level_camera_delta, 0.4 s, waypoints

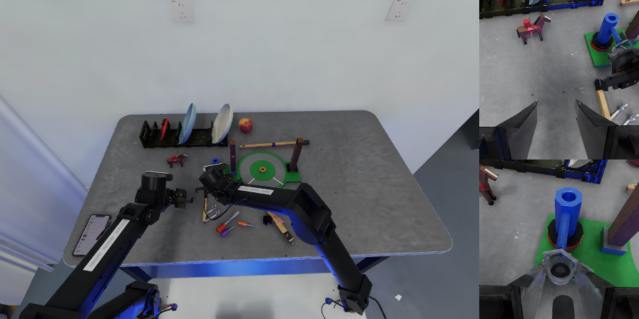R -83 781 531, -19 64 74, 97 1 24, 31. L -221 691 414, 3 72 69, 100 4 -9, 40. Camera 832, 1 78 63, 100 -1 0

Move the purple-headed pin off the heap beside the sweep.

R497500514500498501469 L500500500500500500501
